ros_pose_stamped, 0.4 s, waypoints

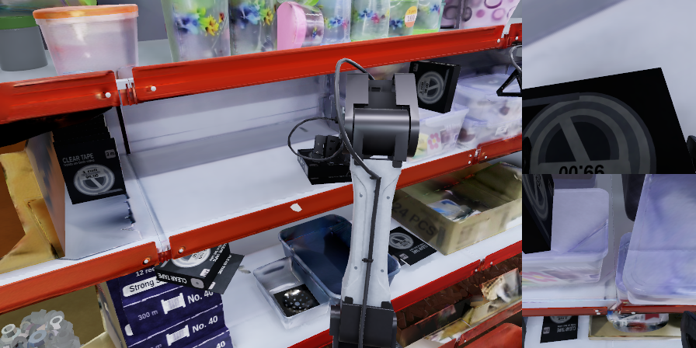R 274 -357 518, 83 0 -56, 0 -100 1, 98. L 466 32 351, 84 -17 -51, -34 -91 -25, 98. Camera -257 573 758, 81 -37 -45, -43 -90 -4
right_pose: {position: {x: 0.2742, y: -0.3570, z: 0.5180}, orientation: {x: 0.882, y: 0.002, z: 0.471, w: 0.003}}
right_gripper: {position: 0.0982}
left_pose: {position: {x: 0.4661, y: 0.0321, z: 0.3508}, orientation: {x: -0.844, y: 0.214, z: -0.492, w: 0.025}}
left_gripper: {position: 0.0982}

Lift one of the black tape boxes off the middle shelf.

right_pose: {position: {x: 0.2742, y: -0.3570, z: 0.5181}, orientation: {x: 0.882, y: 0.002, z: 0.471, w: 0.003}}
left_pose: {position: {x: 0.4637, y: 0.0376, z: 0.3418}, orientation: {x: -0.850, y: 0.212, z: -0.481, w: 0.030}}
